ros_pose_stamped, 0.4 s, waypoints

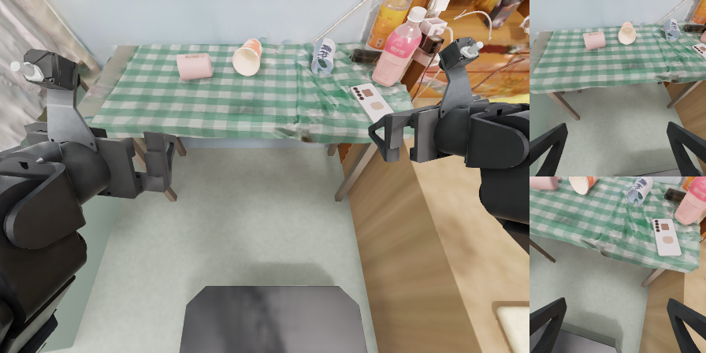R 486 -201 226, 72 19 -67, 26 -97 0, 99. L 423 201 269, 84 -10 -54, -12 -99 0, 99. Base. Camera 220 23 521, 50 0 -87, 0 -100 0
right_pose: {position: {x: 0.4860, y: -0.2005, z: 0.2264}, orientation: {x: -0.906, y: -0.119, z: -0.403, w: 0.052}}
right_gripper: {position: 0.0993}
left_pose: {position: {x: 0.4232, y: 0.2008, z: 0.2690}, orientation: {x: 0.875, y: -0.051, z: 0.481, w: 0.029}}
left_gripper: {position: 0.0992}
base: {forward: 0.0000, left: 0.0000, turn_left: 0.000}

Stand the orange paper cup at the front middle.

right_pose: {position: {x: 0.4857, y: -0.1994, z: 0.2271}, orientation: {x: -0.905, y: -0.119, z: -0.405, w: 0.054}}
left_pose: {position: {x: 0.4239, y: 0.2015, z: 0.2697}, orientation: {x: 0.873, y: -0.049, z: 0.485, w: 0.027}}
base: {forward: 0.0205, left: -0.0017, turn_left: 0.006}
